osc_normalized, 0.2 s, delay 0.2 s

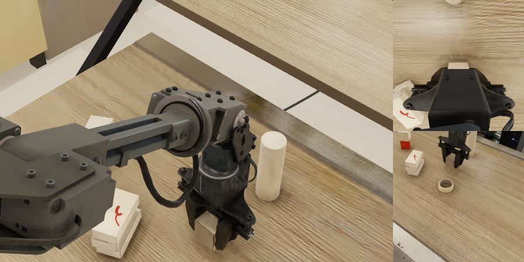R 337 70 37, -4 0 -100, -1 -100 0, 29. Camera 36 -192 576, 52 49 -70, 69 -73 0

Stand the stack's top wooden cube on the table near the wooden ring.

[-0.001, -0.003, -0.001, 0.000, 0.000, 0.000, 0.29]
